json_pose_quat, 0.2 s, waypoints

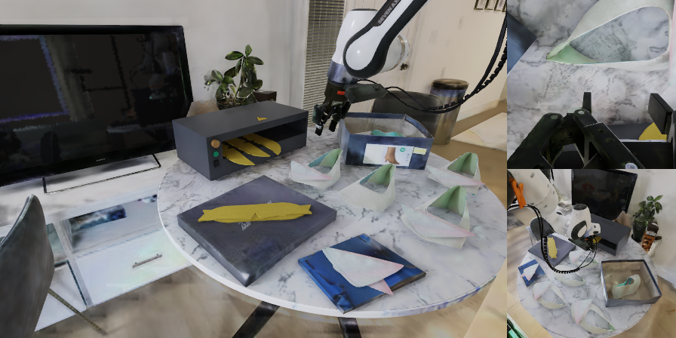R 652 -90 153, 23 -2 -97, 9 100 1, 59. Camera 144 627 445, 69 -56 -45, -64 -77 -2
{"arm": {"position": [0.652, -0.090, 0.153], "rotation": [0.114, 0.047, 0.992, -0.003], "gripper": 0.059}}

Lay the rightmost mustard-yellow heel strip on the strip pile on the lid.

{"arm": {"position": [0.697, -0.071, 0.136], "rotation": [0.136, 0.041, 0.990, -0.007], "gripper": 0.060}}
